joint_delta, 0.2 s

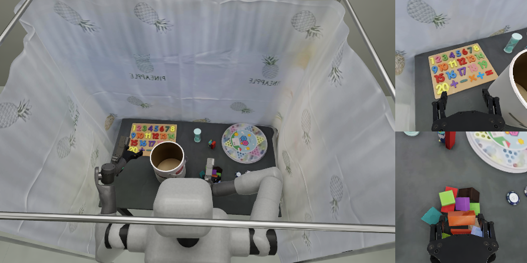R joints 66 21 -120 -99 116 -22 -76, 402 -97 42, 61 -18 -77, -11 -98 14, 68. L joints 7 24 -18 -116 -8 57 -32, 471 329 211, 79 -20 -58, -25 -97 -1, 72. Camera -121 -33 1366, 53 2 -85, 4 -100 0

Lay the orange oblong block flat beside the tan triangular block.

R496498498512500501508498
